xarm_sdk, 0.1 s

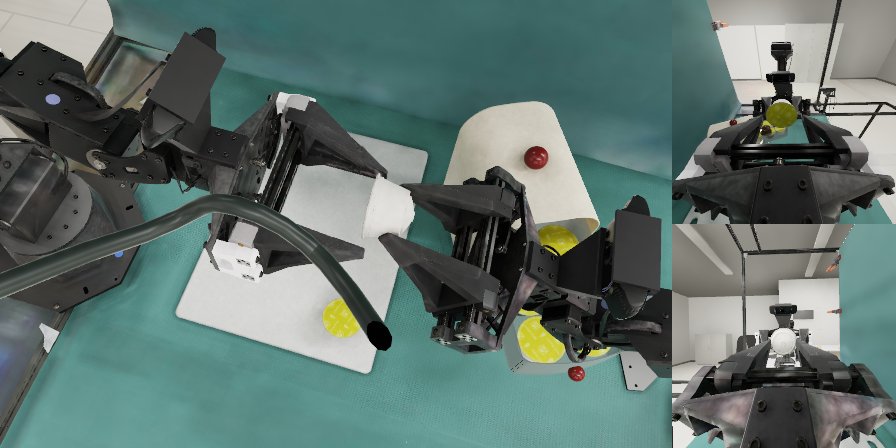R -4 25 353, -2 87 50, 100 2 0, 41. L -7 59 353, 1 -100 -3, -100 -1 -1, 66. Camera -212 18 737, 43 13 -89, 29 -96 0
right.set_servo_cartesian([-4.5, 25.4, 353.4, 0.4, -60.1, -89.5])
right.set_gripper_position(524)
left.set_servo_cartesian([-6.5, 58.9, 352.6, -164.9, -88.1, -104.5])
left.set_gripper_position(850)

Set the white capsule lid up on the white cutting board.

right.set_servo_cartesian([-4.5, 25.4, 353.3, 0.7, -60.1, -89.7])
right.set_gripper_position(393)
left.set_servo_cartesian([-5.0, 55.3, 353.5, -179.7, -88.5, -89.5])
